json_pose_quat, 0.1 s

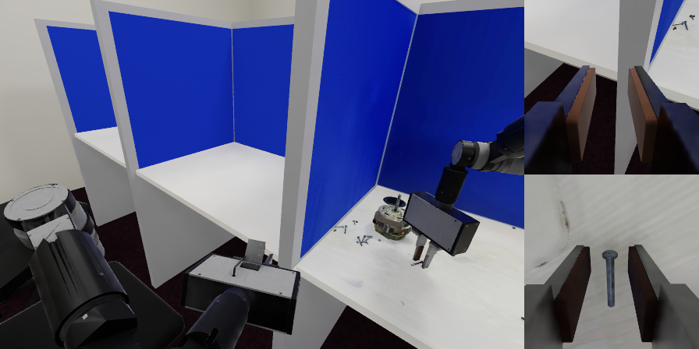R 607 -440 12, 0 0 -100, -97 -25 0, 20. L 476 -22 139, 88 -24 -41, -27 -96 -1, 17. Base. Camera 123 -2 472, 91 -4 -42, -3 -100 3
{"right": {"position": [0.607, -0.440, 0.012], "rotation": [0.000, -0.789, 0.614, 0.003], "gripper": 0.020}, "left": {"position": [0.476, -0.022, 0.139], "rotation": [0.071, 0.831, -0.117, 0.540], "gripper": 0.017}, "base": [0.000, 0.000, 0.000]}

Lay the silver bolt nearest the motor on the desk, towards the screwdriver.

{"right": {"rotation": [0.001, -0.791, 0.612, 0.003], "gripper": 0.000}}
